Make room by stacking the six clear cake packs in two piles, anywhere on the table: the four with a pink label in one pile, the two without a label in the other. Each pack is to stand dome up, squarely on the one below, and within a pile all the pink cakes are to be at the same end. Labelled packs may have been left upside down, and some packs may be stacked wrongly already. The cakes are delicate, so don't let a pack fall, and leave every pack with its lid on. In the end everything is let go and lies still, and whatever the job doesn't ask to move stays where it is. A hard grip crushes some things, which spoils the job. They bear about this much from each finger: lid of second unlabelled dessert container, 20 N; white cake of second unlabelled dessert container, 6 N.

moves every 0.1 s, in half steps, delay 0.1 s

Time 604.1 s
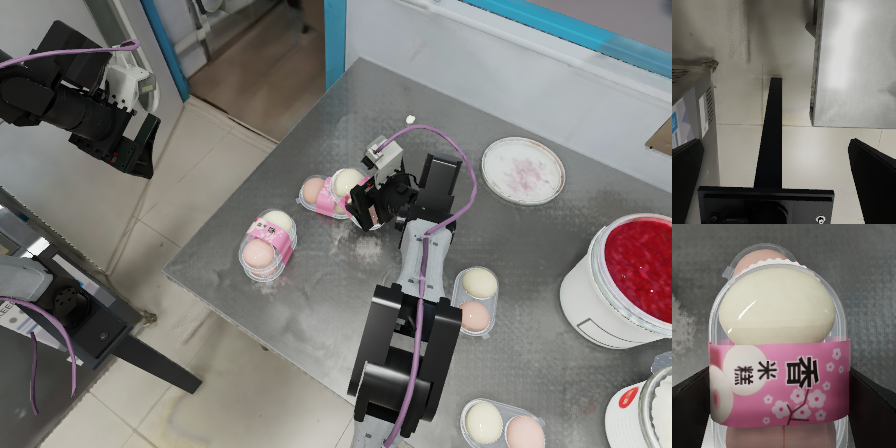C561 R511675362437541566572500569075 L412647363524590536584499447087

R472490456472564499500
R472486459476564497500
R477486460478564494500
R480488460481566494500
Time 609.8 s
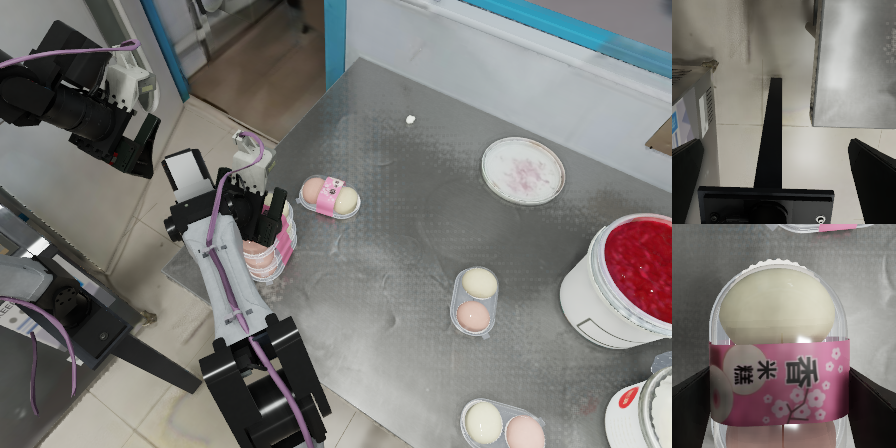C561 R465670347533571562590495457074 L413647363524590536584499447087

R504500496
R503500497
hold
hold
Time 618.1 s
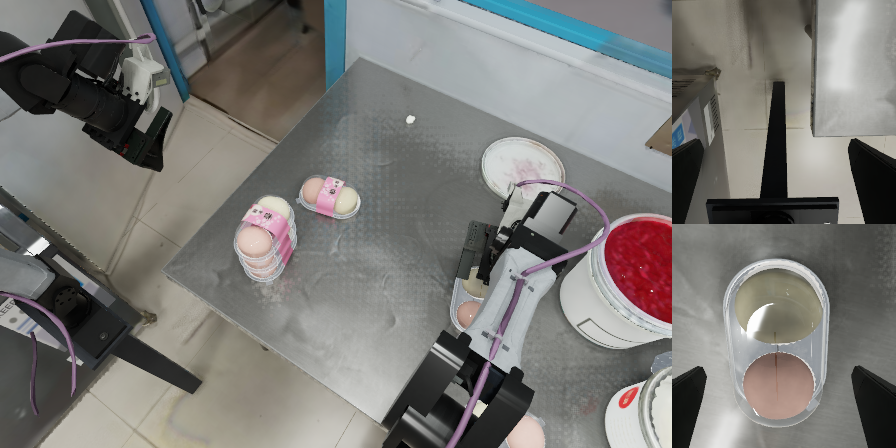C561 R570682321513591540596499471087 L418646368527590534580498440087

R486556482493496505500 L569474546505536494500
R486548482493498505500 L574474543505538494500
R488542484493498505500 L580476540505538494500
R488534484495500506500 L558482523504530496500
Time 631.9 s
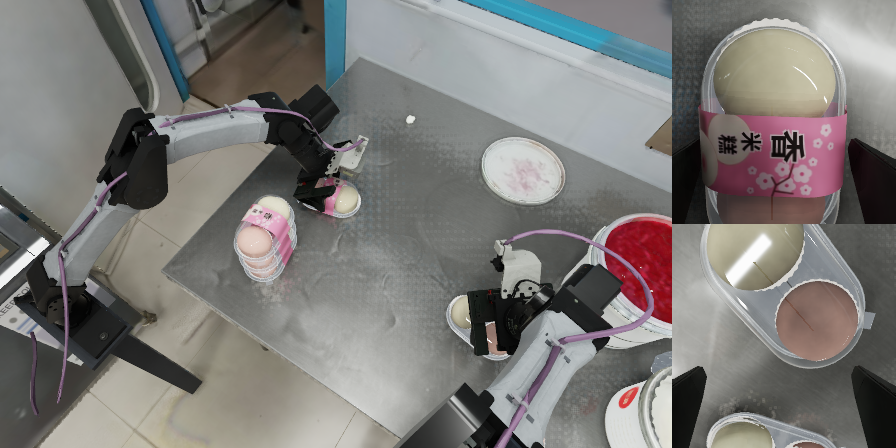C561 R570682294495592540600502509087 L499696378556580477464499407087

R505478456498564496500
R505480456498566496500
R506480454500566497500
R508480456500566497500
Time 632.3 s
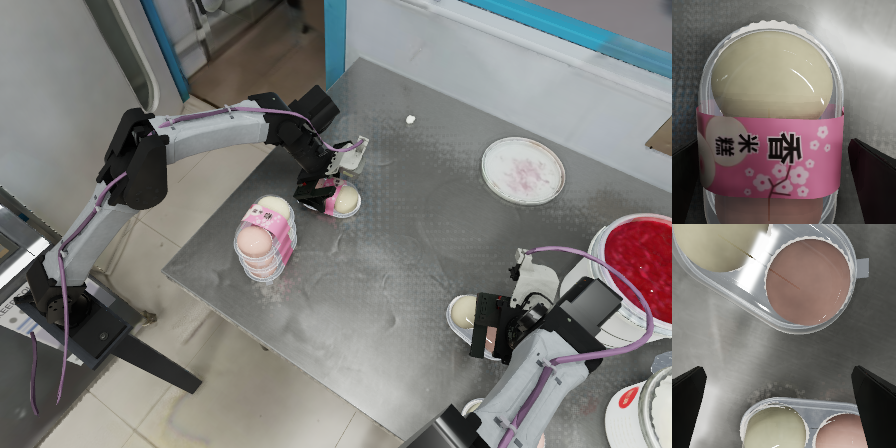C561 R570682289506592538598502480087 L499696377556580477464499407087

R508480456500566497500
R508482456500566494500
R508482456500566494500
R508482456500566494500
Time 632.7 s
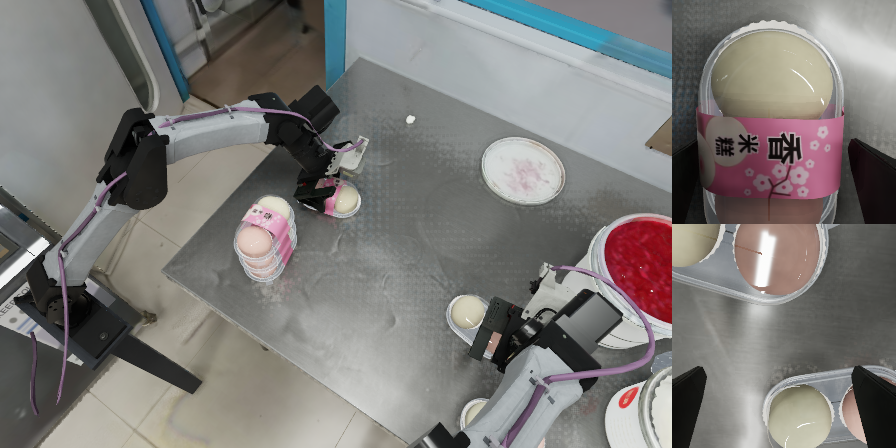C561 R570682285516593534588502453087 L499696377556580477464499407087

R509482454500566494500
R509482454501566493500
R512484454500566492500
R512484454500566492500
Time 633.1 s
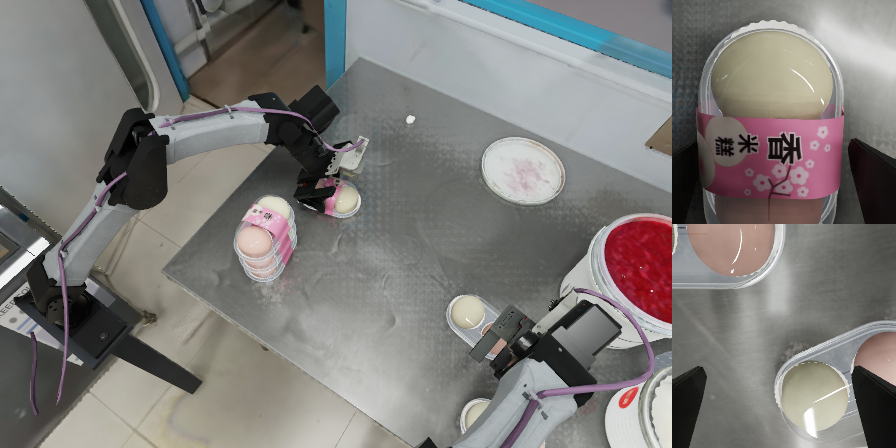C561 R569682280524593527571502430087 L499696377556580477464499407087

R512484454500568492500
R512484454500568492500
R510482453501568490500
R507484450500566492500
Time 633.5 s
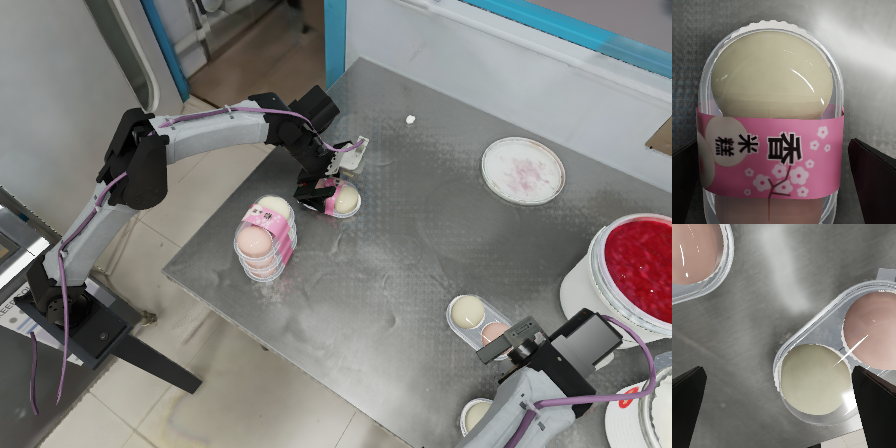C561 R570682276531593518548501412087 L499696377556580477464499407087

R506484449500566492500
R507484450498566490500
R506484452498566490500
R507484460498550490500
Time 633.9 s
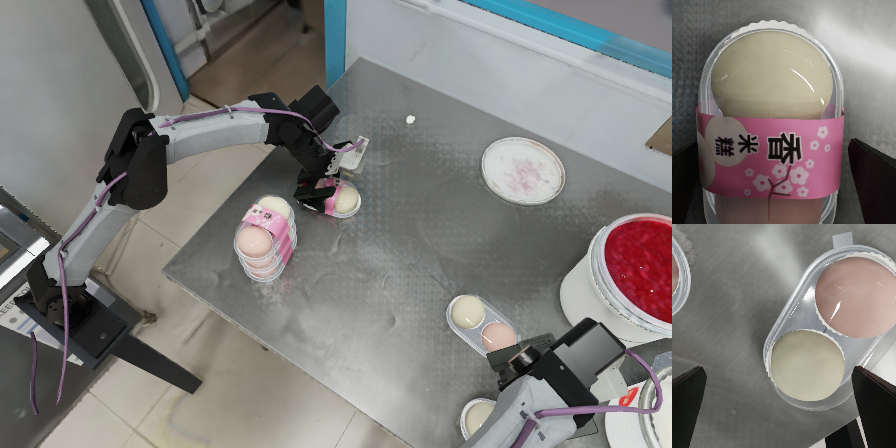C561 R571681271534594507521500402087 L499696377556580477464499407087

R508484464499546489500
R507484466498542490500
R505484464498542490500
R507482469498534490500
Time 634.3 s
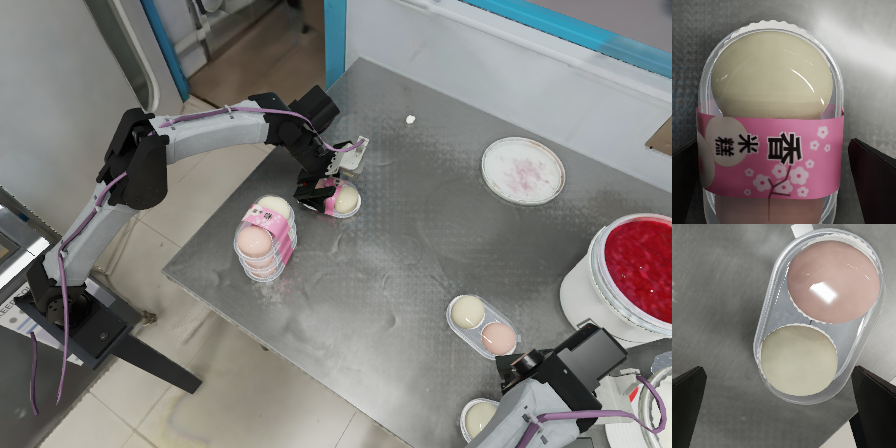C561 R571682268535594500503499400087 L499696377556580477464499407087

R508482470499534489500
R510480468499536489500
R510480468498538487500
R510480474498530487500
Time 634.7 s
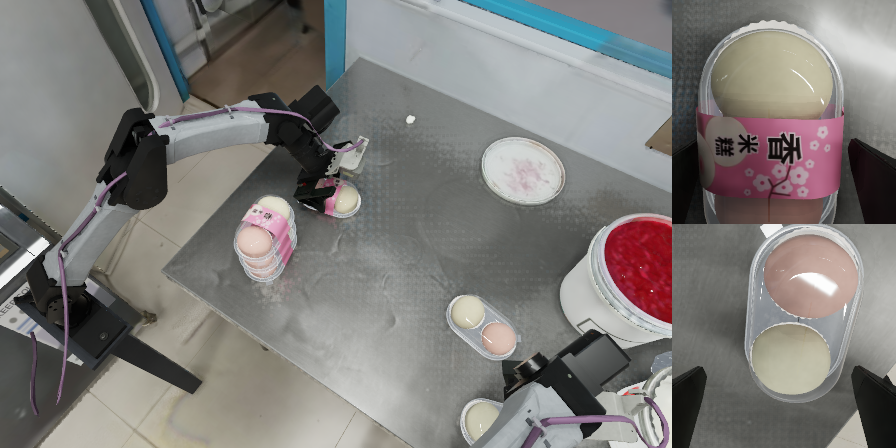C561 R571682265534594494487499401087 L499696377556580477464499407087

R509478481498520487500
R509478484497514489500
R509478484497510489500
R512478487498508487500
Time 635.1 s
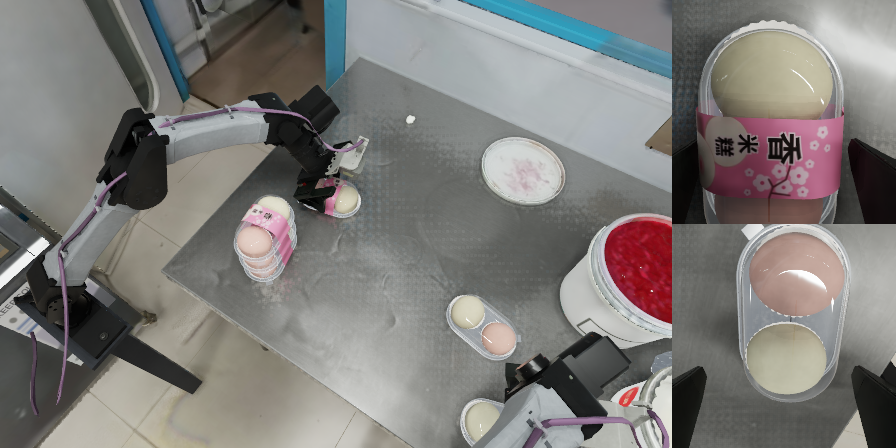C561 R571682264533594491479498402087 L499696377556580477464499407087

R512478489498508487500
R509480490499506489500
R507486493500504492500
R504494496
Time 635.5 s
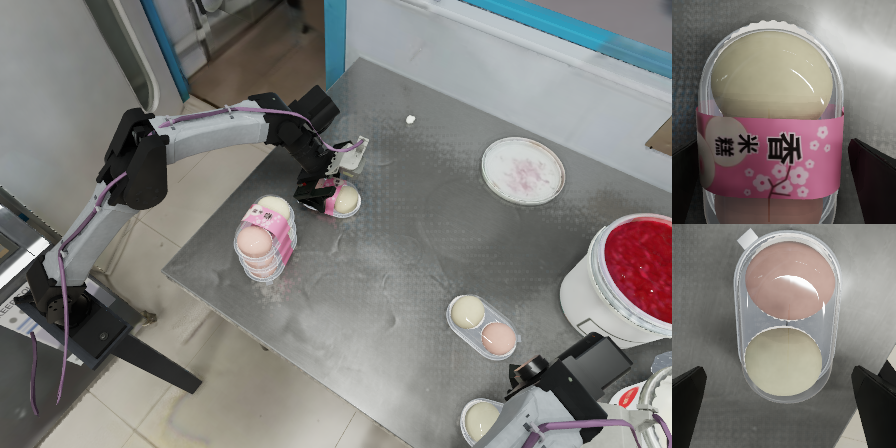C561 R572680263537592490477499403087 L499696377556580477464499407087

hold
hold
hold
hold
